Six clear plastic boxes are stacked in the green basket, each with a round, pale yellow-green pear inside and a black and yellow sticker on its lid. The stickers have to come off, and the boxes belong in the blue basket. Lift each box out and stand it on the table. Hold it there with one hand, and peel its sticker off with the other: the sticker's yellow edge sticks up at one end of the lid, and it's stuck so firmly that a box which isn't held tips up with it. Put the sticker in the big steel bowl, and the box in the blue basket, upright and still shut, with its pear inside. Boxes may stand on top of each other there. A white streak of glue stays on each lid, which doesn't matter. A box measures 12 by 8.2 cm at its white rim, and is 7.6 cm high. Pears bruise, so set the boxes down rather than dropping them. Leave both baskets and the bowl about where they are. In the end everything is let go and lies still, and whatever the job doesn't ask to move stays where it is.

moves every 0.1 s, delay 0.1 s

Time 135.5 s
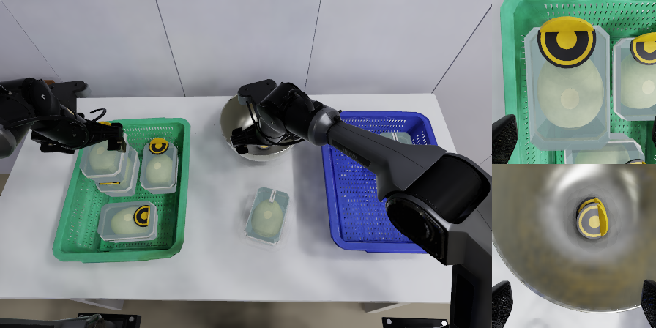C560 R503653351490594533597501524097 L415636341499597524600500503099

R499506420496532497500 L490494507
R500506421496532497500 L497494504
R501506431496528497500 L501494502
R502505440497524497500 L501494502
R504504459498517497500 L501494502
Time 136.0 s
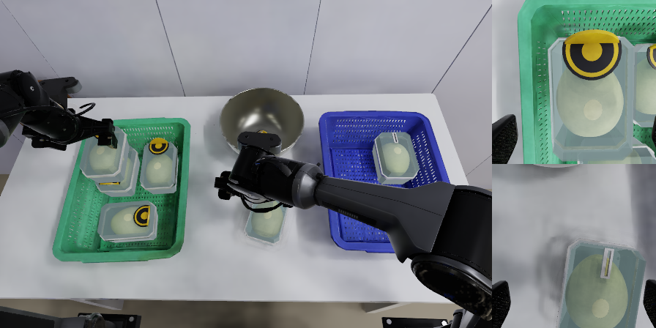C560 R500654317505596527598500479099 L411636343499597523600500502099

R504504471499512497500 L501494502
R505504484499507497500 L501494502
R505504491499503497500 L501495501
R505503494500501497500 L500496501
R505503495 L500497500
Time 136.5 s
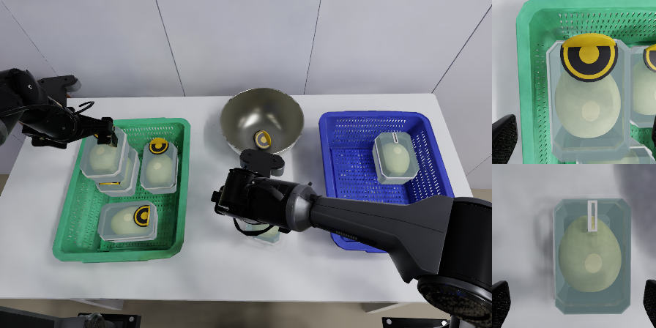C560 R500654311509596526595500470099 L412635343500597524600499502099

R505503496 L500498500
R505503496
R504503498
R503502499
hold
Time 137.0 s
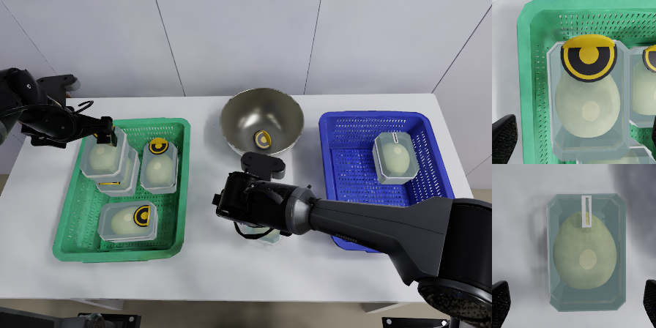C560 R501654310511596525595498469099 L411635344500597524600499501099

hold
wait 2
R502507503498500498500 L502507499499499500500
R505514505496500496500 L504514498499498500500
R508529510495500495500 L504530501
R510542513495500495500 L504543505500497500500
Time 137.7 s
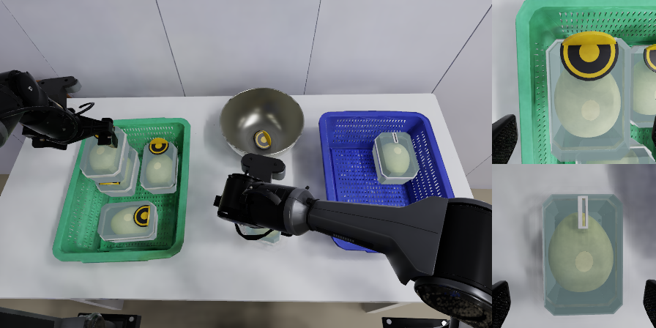C560 R502657310513596525595495470099 L412637343500597524600499503099

R508544513496500497500 L502545508
R504543511 L501543509
R502532509 L501532508
R500523508 L501524506
R500513506 L502515503
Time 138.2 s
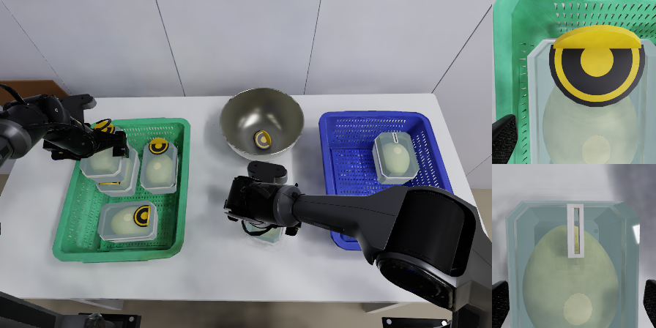C560 R506671314518596520595489470099 L412651346499597525600499505099

R499508504 L502510501
R499505503500500501469 L502507500499500500469
R499504503500500501469 L502506499499500500469
R498503502500500501481 L502505499499500500482
R499502502500500501486 L501504498499500500487
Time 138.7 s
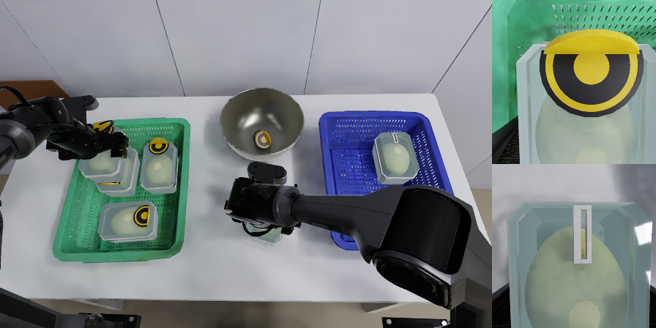C560 R506672314517596521595489470082 L412651346500597525600499504082

R499493502500500501486 L501495498499500500487
R499484502500500501486 L501486498499500500487
R499479502 L501481498
R499474502 L500476499
R497477504 L500478501
R496482504 L499482503
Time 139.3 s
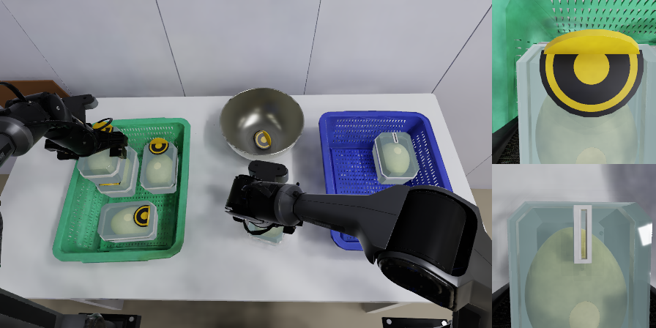C560 R507669313519596520595487470082 L413650345501598521600498505082

R496487504 L499485504503500501490
R496489504 L498486505503500501490
R496489504 L498487505503500502490
R495489504 L498487505504500502490
R496491503 L499489504503500501490
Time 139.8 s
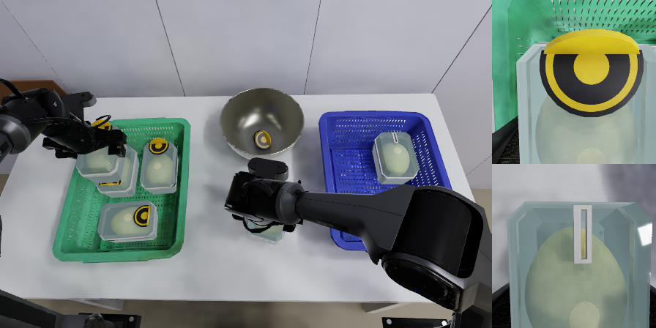C560 R506667314518596520595489470082 L413647345500598522600499505082

R498494502 L499493503
R499498501 L499496502
hold
hold
hold
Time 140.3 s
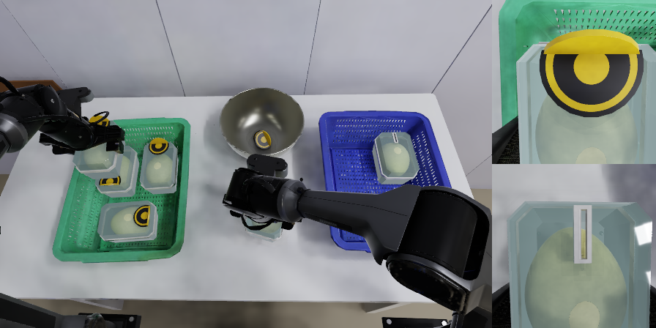C560 R505665314517596520595490470082 L413646345500597523600499505082

hold
R503494500 L508499497500501500490
R506487500 L515497495500502500490
R514468501501498501490 L536494487500504500490
R520452501502498501490 L553494480499506500490
R532442501505496503490 L567493474499507500490
R541441501507496505490 L572492472498508500490
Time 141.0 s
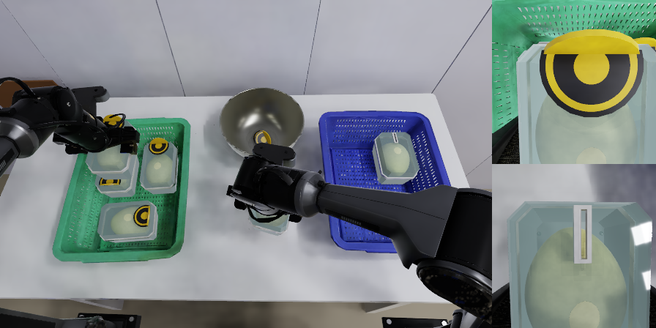C560 R509654315514596523596493471082 L425642342501597525600500499082

R555454501505494502490 L573492471498508500490
R565466503503493499490 L572493471498507500490
R573486503498491494490 L572496470499507500490
R576500503494491492490 L572498471499507501490
R574514502493490493490 L571506473499507501490
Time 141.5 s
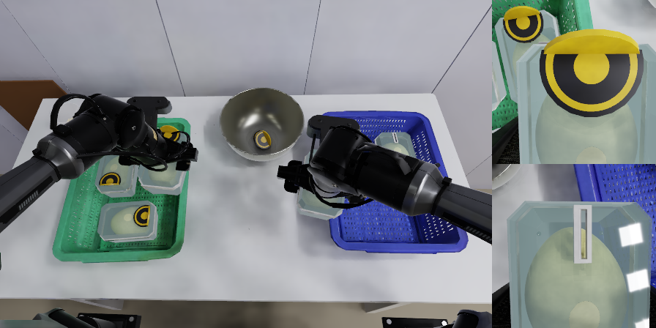C560 R533636316510596527597496478082 L456638331504597524599499486082

R571523501495490496490 L571514475500507501490
R566533502498490499490 L567532478499506501490
R560539505501490501490 L564544479499506501490
R556543507502491502490 L560553483500506500490
R554544508503491502490 L557557483501506500490
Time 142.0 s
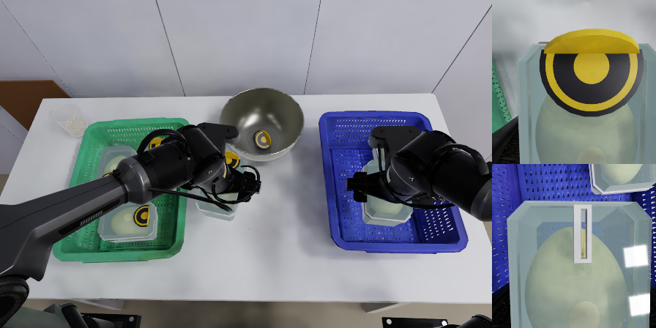C560 R565647315514597520599488488082 L484646320505597523597500475082

R546542508503491502490 L550556485501505500490
R539541508503492501490 L544554485500505501490
R523540507502494501490 L529549490500503501490
R511539506502496501490 L518543495
R502532505502498501490 L508534499
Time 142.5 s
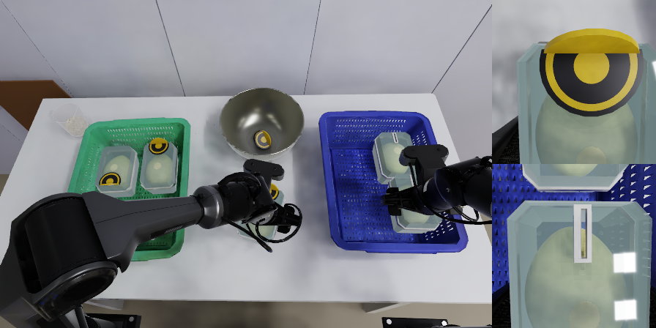C560 R582663316511597522599490497082 L502666313506597523595501469082

R499526504 L503529500
R499517504 L499521498
R498511503 L497514497
R498507502501500502514 L496511496499501502519
R498506501501500502507 L496511496499501502519
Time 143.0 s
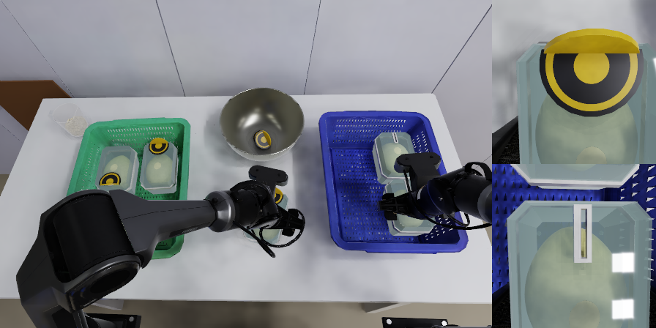C560 R583669317511597523599489498083 L504672314508597524595500469084

R498506501 L496511496499501502513
R497506500 L495511495
R498506498 L494511495498501503500
R499505496 L495509496
R499504496 L497506497
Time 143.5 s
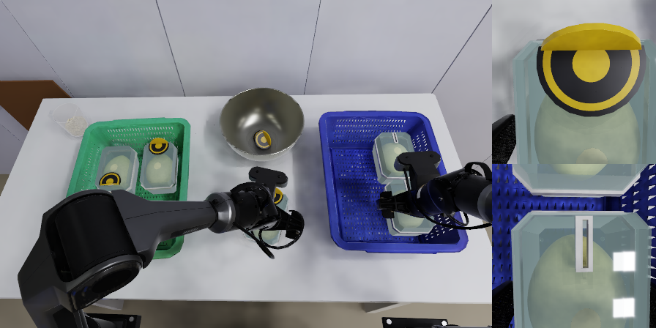C560 R583670318510596525600491498089 L504674314507597524595500469099

R499493497 L497502494504500500500
R500483499 L496500490509500498500
R491460500499495502500 L495497484517500496500
R483440504499491504500 L496491482523500494500
R461440507497480509460 L499489486520500493500
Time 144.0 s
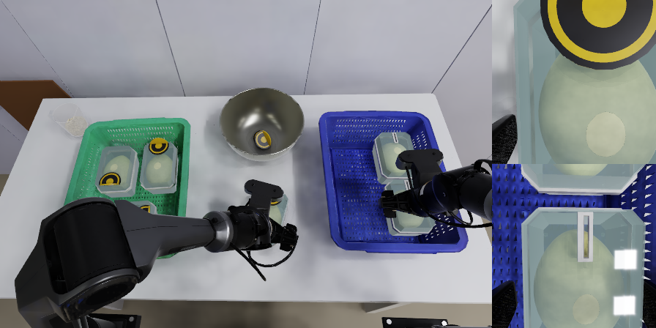C560 R582664318508597524600492500089 L500676309506594534595505468099

R443449508495472514460 L501489491516500494500
R426469509493464518461 L502491498509500495469
R419481509493460520480 L501492501505499497469
R416493509492457520492 L500493504503499499482
R415498509492457521500 L500493504502498499488
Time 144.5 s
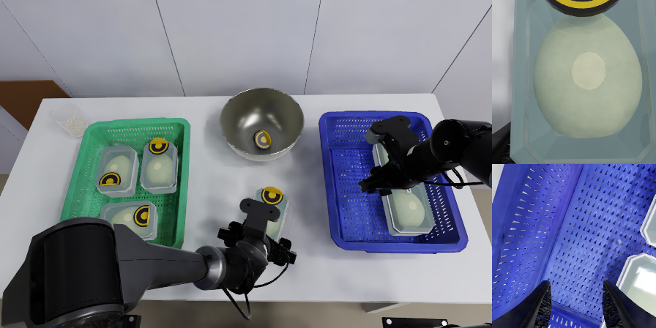C560 R558649323479597515591513540037 L501675305513587548594505467081

R415499509493457521500 L500497504502499499488
R416498508493457522500 L500500504502499499488
R425497506495461520500 L500502504
R435496504498466519500 L500504503
R453495501501475515500 L500504502
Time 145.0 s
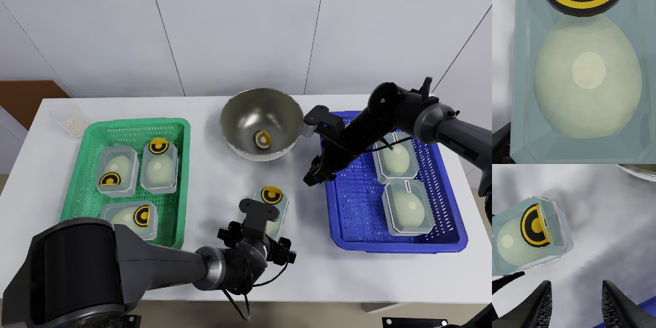C560 R526652330452587488550538578036 L501675305513586549594504467081

R467494499502481513500 L499504502
R481493497502489508500 L499504501
R490493496501493505500 L499504501
R494493496500496502500 L499504501
R495494496499497502500 L499504501
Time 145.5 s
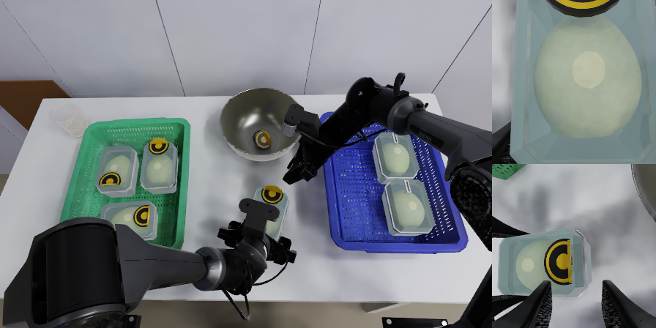C560 R516652331445581481530541586036 L501675306514586550594504467081

R495494496499497501500 L499503500
R496494495499497501500 L499503500
R497495496 L499503501
R498497497 L499503500
R499497499 L499503500
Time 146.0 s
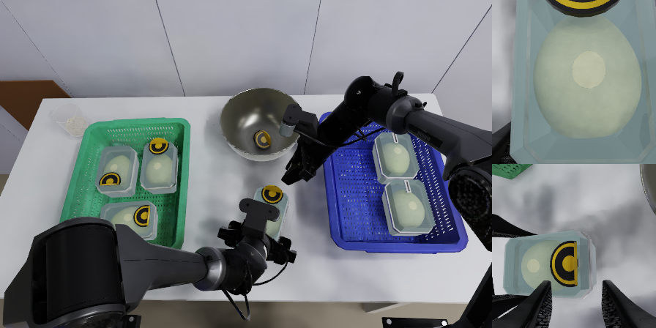C560 R515651330445581479528542586036 L501675306514586550594504467081

R499498500 L499503500
L499503500
L499503500
L499503500
R496504499499500499500 L499505500
R493509499498499498500 L499507500
R487518497496500497500 L499507500
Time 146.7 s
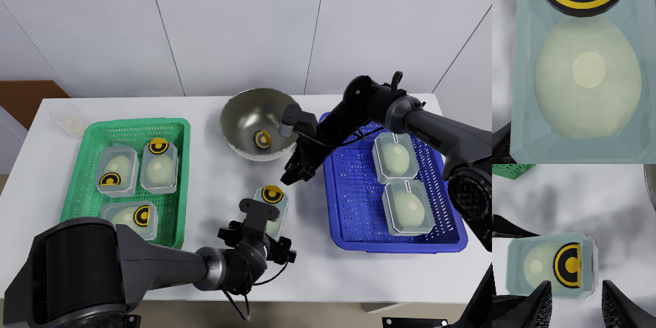C560 R514651330445580478527542587036 L501675306514585550594504467081

R484527495494500495500 L499507500
R486528494495500496500 L499507499
R488526496498501497500 L499507498
R493520499 L499507498
R495515500 L499507498
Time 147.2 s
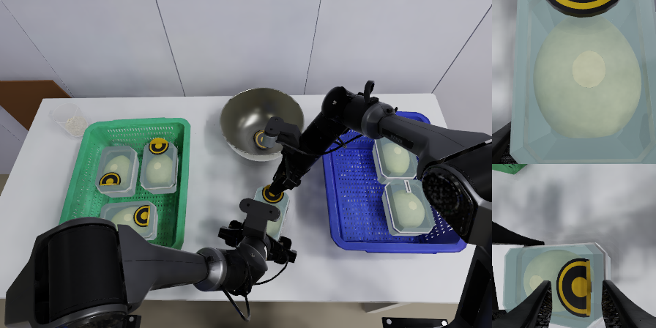C560 R508658327448581472526546585036 L501675306514585551594504467081

R498512500 L499506498
R500509500 L499506498
R501508500499502499464 L499507498
R502507500499502499464 L499507498
R502507500499501499478 L499507498
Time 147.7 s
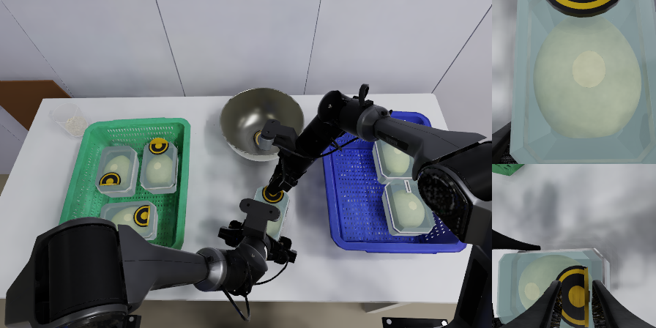C560 R507660328448581474527545585003 L501675306514585551594504467081

R501507497 L499506498
R501506497 L499506498
R501506497 L499507498
R501504497 L499507498
R501502498 L499506498
R501496498 L499506498
R501490498 L499507498
R501482498500500499498 L499507498
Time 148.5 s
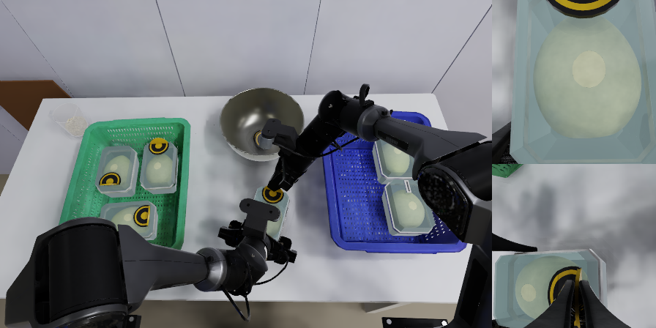C560 R507660328447581474528545585003 L501675306514585551594504467081

R501474499 L499506498
R501467499502499502498 L499506498
R501461499504499504498 L498507498
R500466500505498504498 L498507498
R501477503505499503498 L498507498
